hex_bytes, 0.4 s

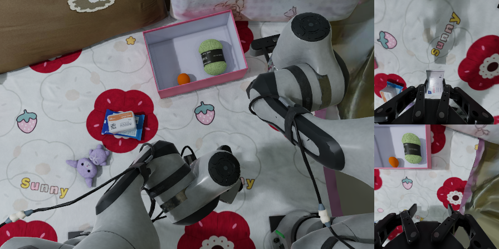R 233 925 298, 3 100 -4, 97 -2 24, 89. L 8 1024 64, -18 98 -1, 30 4 -95, 42. Camera 1111, 0 97 22, 100 0 0

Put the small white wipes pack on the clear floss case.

6BB9557AF80B83880500E7555D27F581780B830C42
